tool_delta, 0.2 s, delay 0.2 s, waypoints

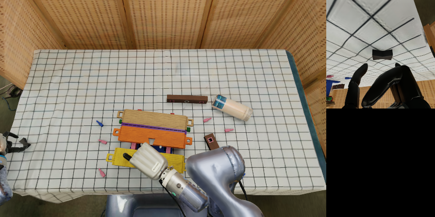R -95 689 70, -54 81 -22, -73 -32 61, 78, tips -28 86 126, -38 149 137, -40 85 90, -52 87 72, -66 87 59. L -619 811 172, 41 76 49, -76 -1 65, 59, tips 19 89 121, 39 137 139, 33 85 81, 45 87 64, 61 89 53. Camera 850, -1 93 38, 100 1 0

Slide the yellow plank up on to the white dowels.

R487508494500500500508t500500500i500500500 L500500500500500500505t500501499r500500500
